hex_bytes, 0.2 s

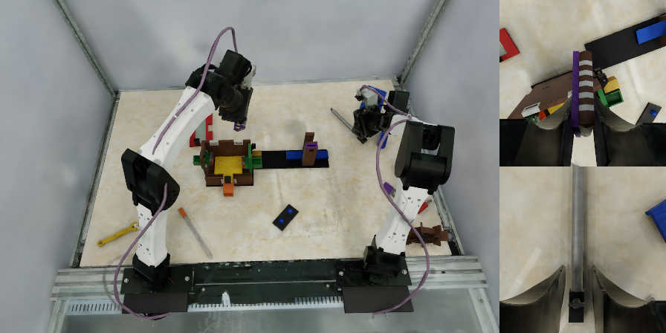R 344 928 701, -41 64 65, 85 -1 53, 28. L -56 737 595, 23 85 47, 94 -7 -33, 16. Camera 963, -3 86 51, 100 4 0

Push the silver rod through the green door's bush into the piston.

7F67FE841800800800B39800800800800800800FFF
